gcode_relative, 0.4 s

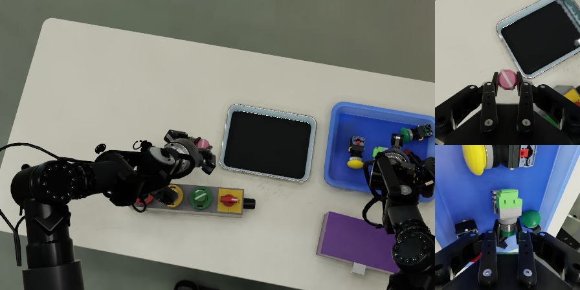R 521 -375 56, 42 -29 -86, 91 6 42, 27. L 445 101 123, 45 -26 -86, -48 -88 1, 32. Camera 135 9 1374, 25 4 -97, 18 -98 0

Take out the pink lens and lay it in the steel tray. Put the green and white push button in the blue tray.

T1 G91 G1 X-0.8 Y0.7 Z-0.9 A0.4 B0.1 C-0.2 S13.2
T2 G91 G1 X23.1 Y-75.0 Z-49.4 A-1.3 B-1.4 C-2.7 S18.9
